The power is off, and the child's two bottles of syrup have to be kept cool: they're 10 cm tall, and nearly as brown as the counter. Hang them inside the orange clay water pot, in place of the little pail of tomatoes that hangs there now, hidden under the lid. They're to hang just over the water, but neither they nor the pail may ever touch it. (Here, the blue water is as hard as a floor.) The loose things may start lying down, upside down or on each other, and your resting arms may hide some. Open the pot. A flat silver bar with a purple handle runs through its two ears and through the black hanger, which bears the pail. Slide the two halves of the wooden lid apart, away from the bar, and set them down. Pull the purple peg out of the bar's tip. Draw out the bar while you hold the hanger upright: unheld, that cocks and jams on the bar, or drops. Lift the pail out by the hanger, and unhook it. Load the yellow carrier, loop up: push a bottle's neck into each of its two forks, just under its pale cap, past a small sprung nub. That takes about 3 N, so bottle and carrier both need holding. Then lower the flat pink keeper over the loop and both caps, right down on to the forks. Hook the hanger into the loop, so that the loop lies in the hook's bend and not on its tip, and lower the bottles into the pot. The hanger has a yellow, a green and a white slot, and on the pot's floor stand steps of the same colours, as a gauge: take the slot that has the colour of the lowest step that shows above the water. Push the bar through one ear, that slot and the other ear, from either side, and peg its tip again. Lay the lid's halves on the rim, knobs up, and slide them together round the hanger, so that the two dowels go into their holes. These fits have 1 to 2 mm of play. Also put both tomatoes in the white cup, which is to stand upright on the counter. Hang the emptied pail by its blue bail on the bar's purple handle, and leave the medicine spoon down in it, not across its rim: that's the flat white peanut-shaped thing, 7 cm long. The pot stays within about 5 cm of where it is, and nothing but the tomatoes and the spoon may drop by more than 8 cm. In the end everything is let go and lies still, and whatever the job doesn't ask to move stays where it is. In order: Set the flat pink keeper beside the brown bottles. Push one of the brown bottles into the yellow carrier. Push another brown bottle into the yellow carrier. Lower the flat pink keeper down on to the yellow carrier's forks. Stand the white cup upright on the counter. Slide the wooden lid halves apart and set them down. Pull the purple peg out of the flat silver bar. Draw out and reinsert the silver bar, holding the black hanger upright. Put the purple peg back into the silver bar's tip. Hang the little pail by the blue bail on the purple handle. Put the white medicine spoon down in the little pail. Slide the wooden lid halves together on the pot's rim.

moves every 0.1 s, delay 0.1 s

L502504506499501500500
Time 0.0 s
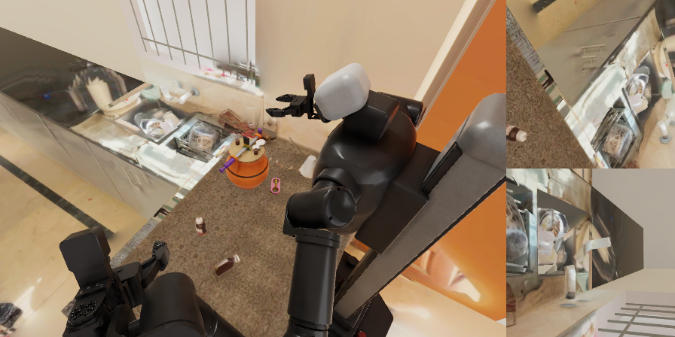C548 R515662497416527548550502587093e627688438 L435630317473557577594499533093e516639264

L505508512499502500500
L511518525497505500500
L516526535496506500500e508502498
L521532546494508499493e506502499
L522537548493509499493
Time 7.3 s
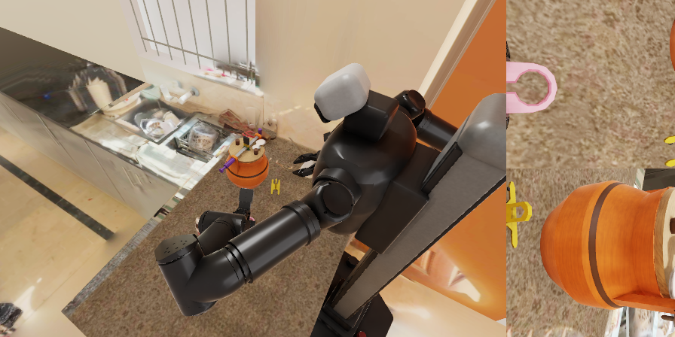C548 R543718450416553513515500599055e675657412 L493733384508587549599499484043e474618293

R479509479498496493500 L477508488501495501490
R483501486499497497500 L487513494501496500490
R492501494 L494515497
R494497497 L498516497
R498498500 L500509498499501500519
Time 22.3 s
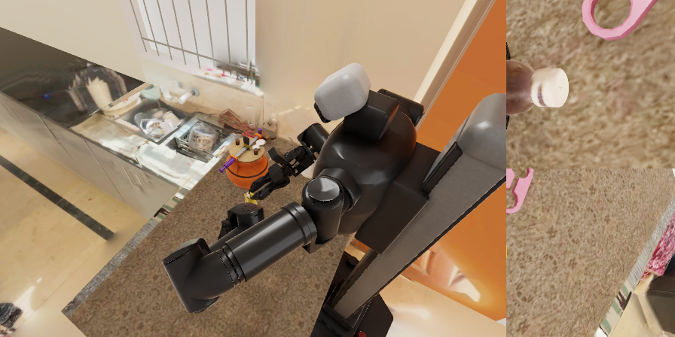C548 R496710407424561477471501596023e618687443 L472739348478597486556500417041e472628298

L500501499500500500460
L500501498500500500460
L500501498
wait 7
L501494499
L501488499
L501474503502499499490
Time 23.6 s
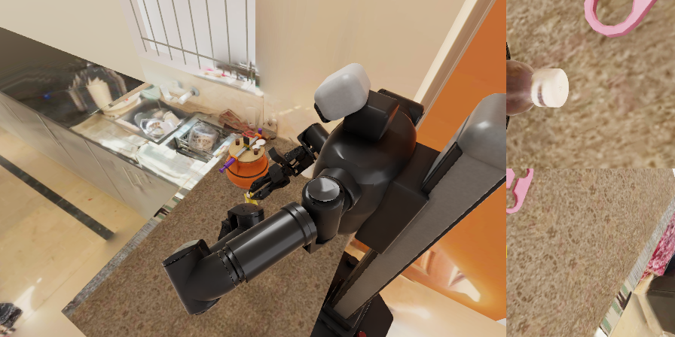C548 R496710407424561477471501596023e618687443 L472738347478596485556500417041e474628295

L502464504504498498490
L509471513513494493490
L517483521522489488490
L517487527527486485490
L517489530530485484490
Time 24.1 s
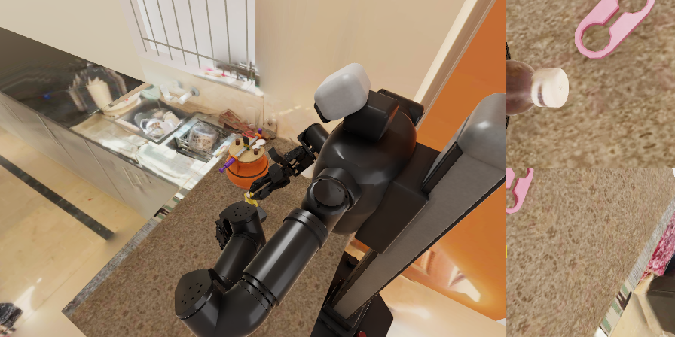C548 R496710407424561477471501596023e618687443 L480727352495600505564507424041e488625278

L516491530530483484490
L517493528529483483490
L519497530529484482490
L520501530529484482490
L522506533529485482490
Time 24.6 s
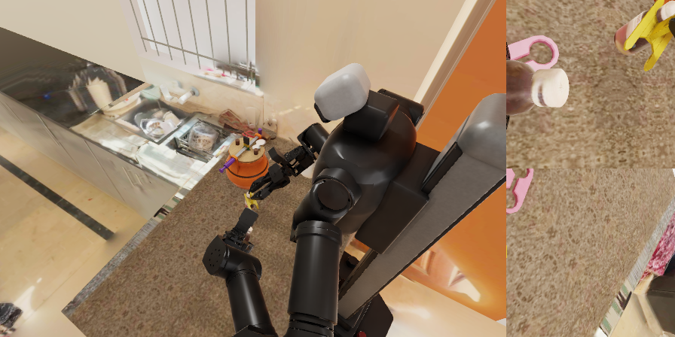C548 R496710407424561477471501596023e618687443 L491723370516580558586518452041e515633263

L524509535529486481490e506529507
L525511535528487481490e507542513
L526512535527488481490
L518510534520491486490
L510508532513494491490
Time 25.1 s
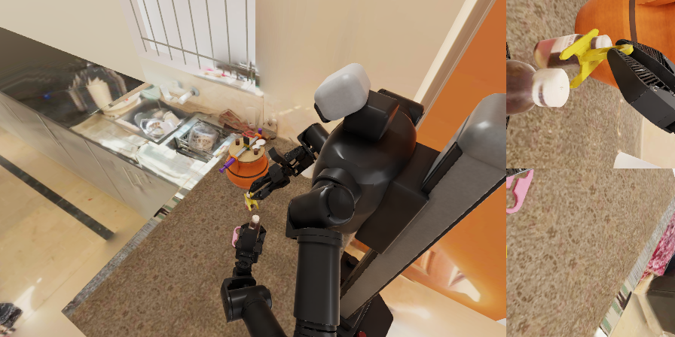C548 R496710407424561477471501596023e618687443 L502727387516536592598505481041e523651267

L500502527507497496490
L497502520
L496498511
L499497505
L500498502
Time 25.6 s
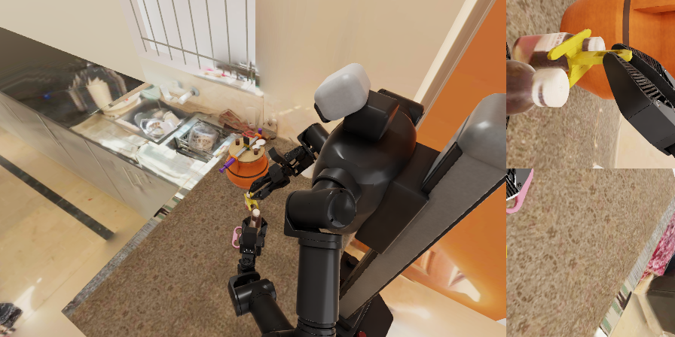C548 R496710407424561477471501596023e618687443 L503730396514527595599500486041e527662274

L500497502
L500497502
L500497502
L500498502
hold
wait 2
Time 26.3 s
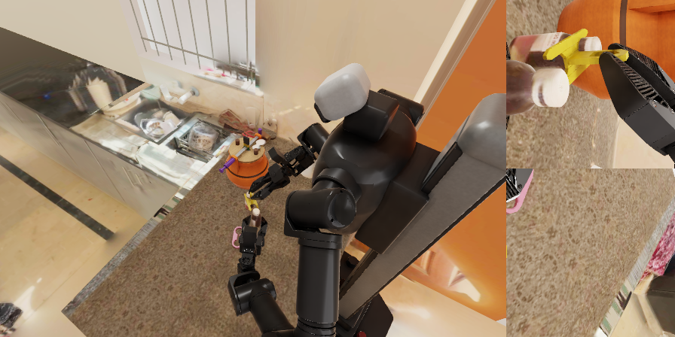C548 R496710407424561477471501596023e618687443 L503729397514527595599501485041e527663274

hold
L498500503
L497500507
L496500509
L497499510
L497499510
L497499511
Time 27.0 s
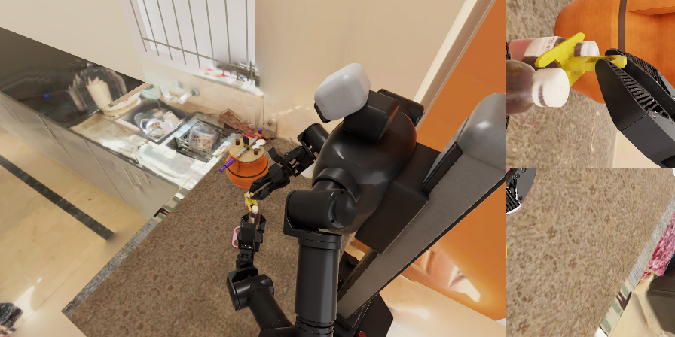C548 R496710407424561477471501596023e618687443 L501729400514527595599501485041e526665276

L497500511
L496499511
R500500497 L496499510
R500500496 L497499509
L498499505
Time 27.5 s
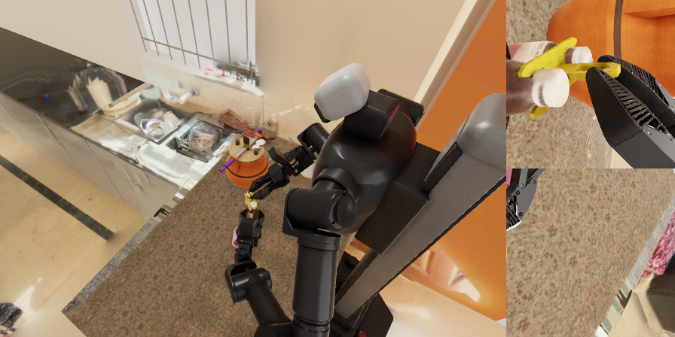C548 R496710408424561477471500596023e618687443 L500729405514527595599501485041e525667278

hold
hold
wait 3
L500500501500500500523
L500500500500500500523
L500500500500500500520
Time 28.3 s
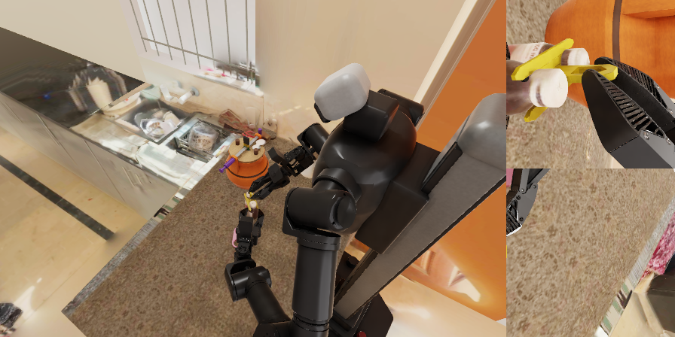C548 R496710407425561477471501596023e618687443 L500729406514526595599501485048e525668279

R500499503 L500502499500500500509
R499499504 L500502499
R499499503 L500502499
R500499502
hold
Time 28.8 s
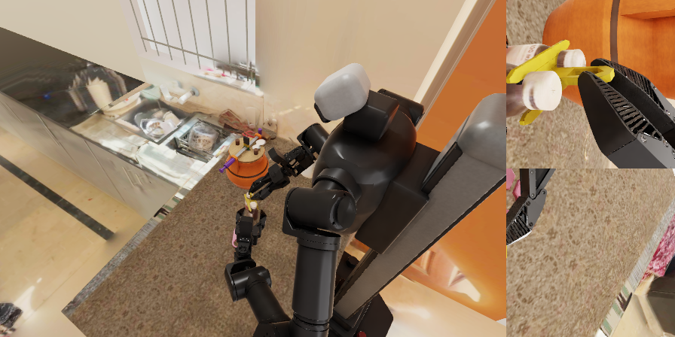C548 R496710407425561477471501596023e618687443 L499729406514526596599501485063e525668279

L499501493
L498500486
L493501471496499500510
L490500460494499501510
R500503500 L484495458482499503507
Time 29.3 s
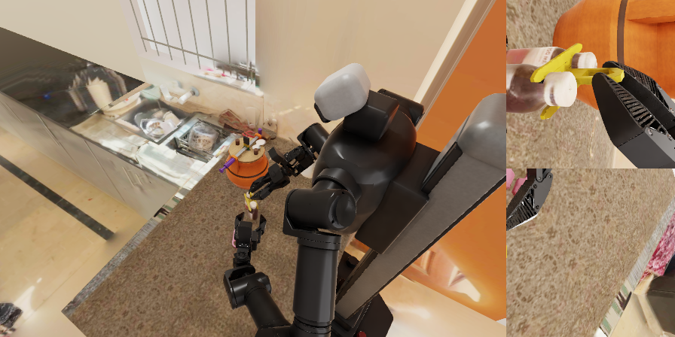C548 R496710407424561477471501596023e618687443 L498729398514528595599500486067e524662275

R500505500 L479492460472498504500
R501508500 L481481465470501505500e472435478
R501509499 L482484464469501504500e483453488
R501506499e501498507 L480482468472500505500
R501504498e500498507 L480483472475500506500
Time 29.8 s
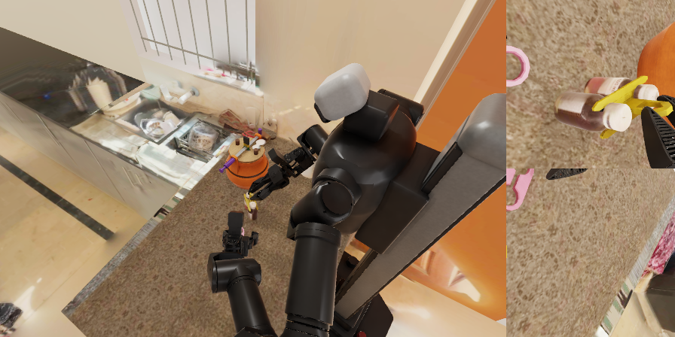C548 R496711407424561477472500596023e619687444 L488727377509572569599497490072e513637265

R501503500500500499509 L485486482483500505500
R501503500 L489489491490500503500
R501502500500500500519 L494495497495500501500
R501502500500500500519 L496497502
R503505500501500499515 L499499501
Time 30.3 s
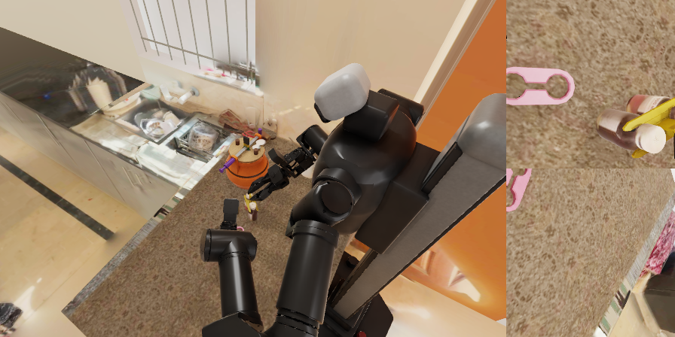C548 R496711407423560477472500596031e619687445 L483723369505587550600499491072e506632266

R502504499500500499506
R501502499
hold
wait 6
R504496502 L500505503
R508493503 L500510506
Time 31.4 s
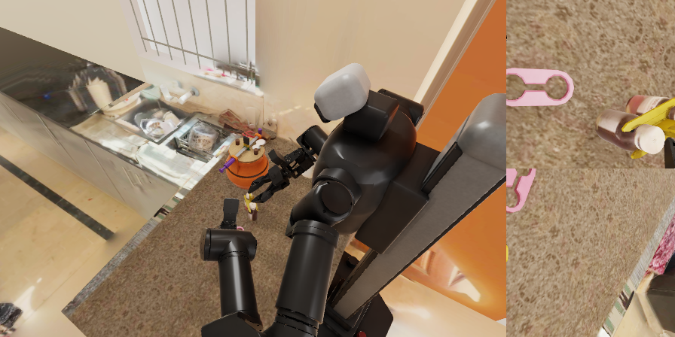C548 R497712407424561477472501596041e620687445 L483723369505587550600500491072e505632267

R517486505 L502520511500500500494
R523481506 L503528515500500500494
R519483507 L505532515499501499491
R512488506 L504533514498501499494
R506494502e502496508 L502526507498501500495
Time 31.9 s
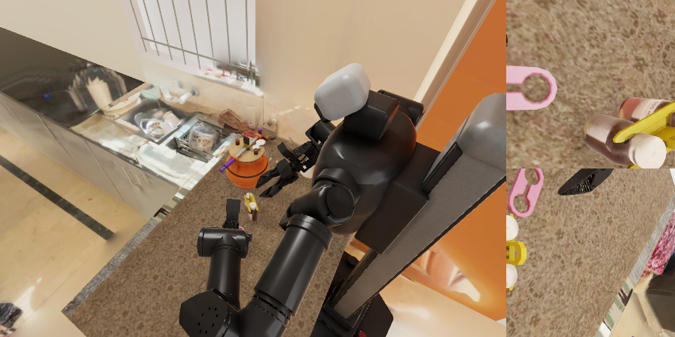C548 R505706410424561477472501596041e625686446 L484733379505585552600500492065e491629276

R502497500e499496510 L497523495496501502500
R499499503 L502514496497501500460
L501505498498501500460
L499501499500500500460
L499501499500500500460
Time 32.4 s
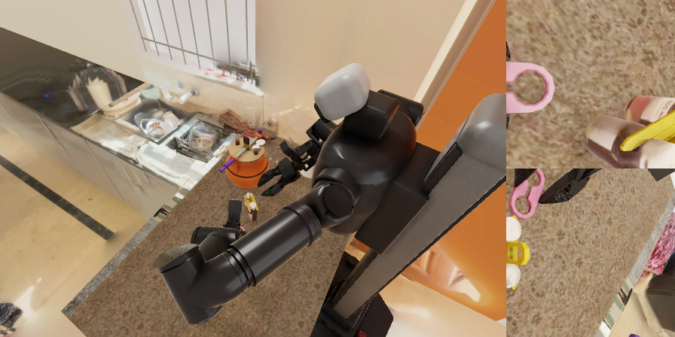C548 R506705410424561477472501596041e626685448 L485739380505586550600500490042e475618291

L499501499500499500460
L499501499499499500460
hold
hold
hold
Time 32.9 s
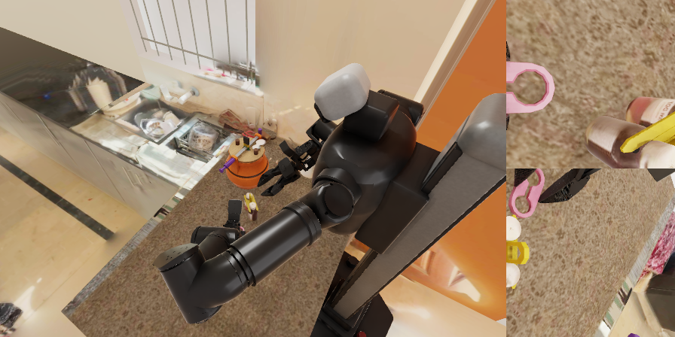C548 R506705410424561477472501596041e626685448 L484740380504587550600500491043e475619291

hold
R502499506500502500500 L500494499
R504499513500505500500 L500487499
R509497527500511500511 L501468506501497500490
R513496538500516500511 L501453511502495500490
R516493549500521500519e524499481 L503437526505491500490
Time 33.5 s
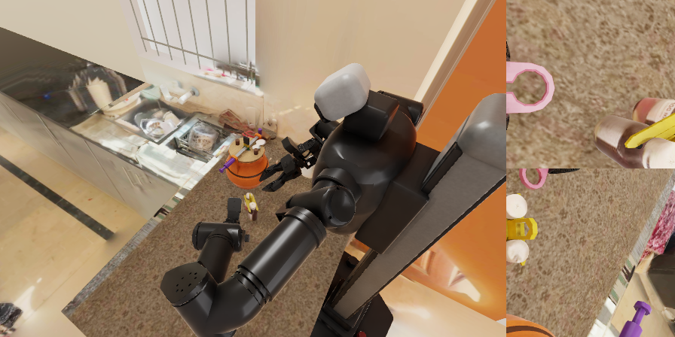C548 R508704418422561486483500598046e630685445 L485733377504589546600499493043e482622283

R519493555500524500514e523499479 L497430529504488501490e498501502
R519493560500525501519 L506439526503488503490e481480513
R520493558500525501514 L515451520501487504490
R523493557500524501519 L535471513501487501490
R525493555500523502514e516496484 L542486508501488501490
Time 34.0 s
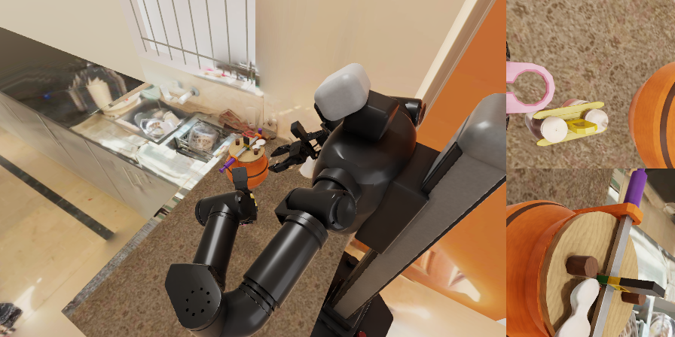C548 R517700448423560521525498597072e639685433 L490705388491587549598500518043e483623282

R530493554501522503511e526490492 L541497500499492498490
R534496554501519502506 L530501497498496499490e482476528
R539497549502517503500 L515501499
R540494547502516504500 L508501499
R544502533502512503500
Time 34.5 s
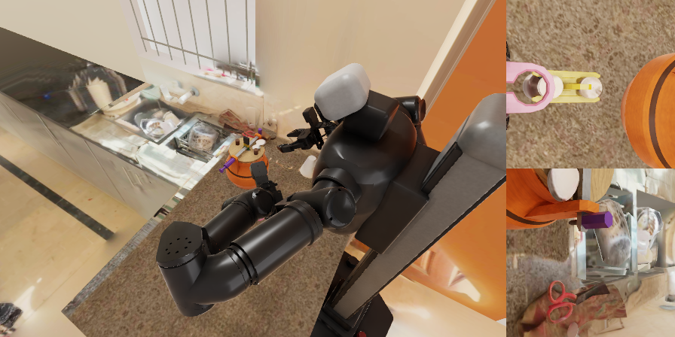C548 R532696475431554549558500582086e652679425 L503703389485587547595500530043e474611293

R544503526502510504500e549461479
R547516506501504501500e553448475
R547521497502501500500
R548530479500498499500
R548533468499495499500
